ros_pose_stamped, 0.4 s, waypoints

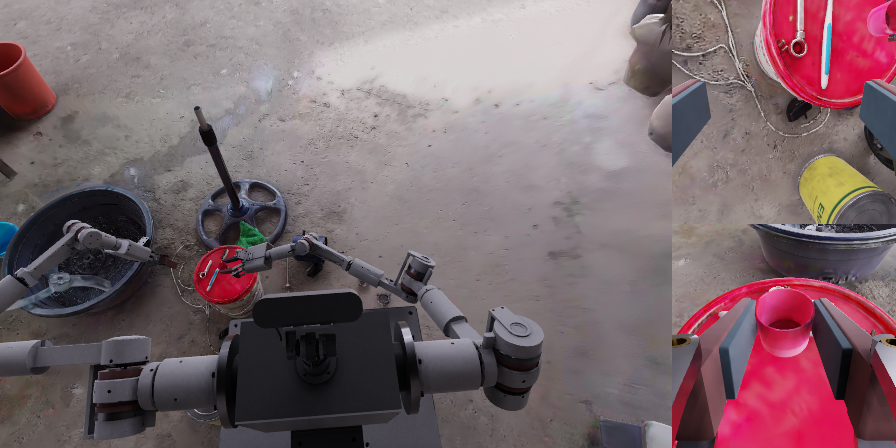R 439 330 316, 8 87 -48, 100 -9 0, 32. L 421 497 396, 11 -32 -94, -31 -91 28, 77. Camera -132 -42 1502, 51 -1 -86, -6 -100 -2
right_pose: {position: {x: 0.4390, y: 0.3298, z: 0.3162}, orientation: {x: -0.636, y: -0.578, z: -0.377, w: 0.345}}
right_gripper: {position: 0.0322}
left_pose: {position: {x: 0.4206, y: 0.4974, z: 0.3963}, orientation: {x: 0.974, y: -0.145, z: 0.078, w: 0.153}}
left_gripper: {position: 0.0768}

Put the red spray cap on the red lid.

right_pose: {position: {x: 0.4377, y: 0.3308, z: 0.3025}, orientation: {x: -0.636, y: -0.576, z: -0.375, w: 0.350}}
right_gripper: {position: 0.0156}
left_pose: {position: {x: 0.4206, y: 0.4973, z: 0.3963}, orientation: {x: 0.974, y: -0.145, z: 0.078, w: 0.153}}
left_gripper: {position: 0.0778}
